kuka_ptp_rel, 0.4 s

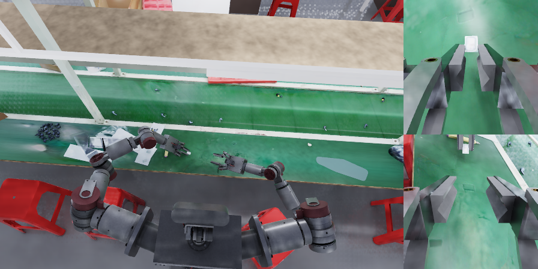R joints 120 -70 -106 -88 63 57 -57, 427 -52 98, 39 78 -49, 91 -25 33, 34. L joints 29 68 -29 -73 -75 61 54, 477 120 54, 10 -56 -82, -93 25 -28, 13. Camera -141 -7 1375, 49 3 -87, 7 -100 1

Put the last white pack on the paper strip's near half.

R: PTP_REL {A1 -0.93, A2 1.39, A3 0.91, A4 -2.15, A5 0.70, A6 0.94, A7 0.69}
R: GRIP(35.5)
L: PTP_REL {A1 0.57, A2 -11.02, A3 -4.93, A4 1.34, A5 -9.78, A6 9.50, A7 8.83}
L: GRIP(8.3)
